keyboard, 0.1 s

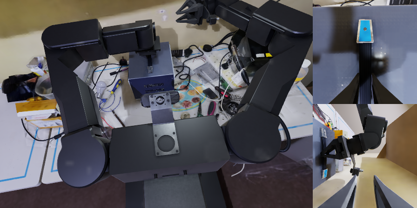R 53 376 640, -90 1 -43, -1 -100 1, 29. L -80 518 589, -3 97 25, 100 2 6, 18. Base. Camera 697, -8 84 54, 100 9 0

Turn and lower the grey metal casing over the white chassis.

L> f3 x18
